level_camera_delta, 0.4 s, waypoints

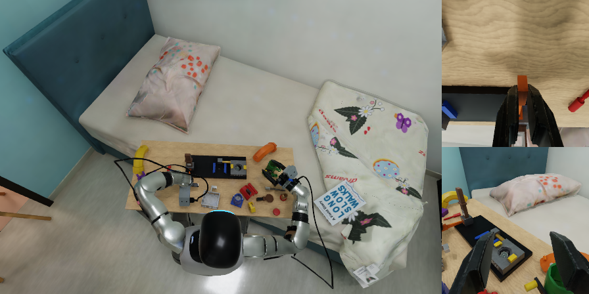R 226 937 425, -70 0 71, 71 0 70, 60. L -136 1092 400, 1 97 25, -100 0 4, 10. Camera 1226, 2 87 48, 100 -2 0

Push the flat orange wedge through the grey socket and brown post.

R500500500500500500500 L500500505500500499490
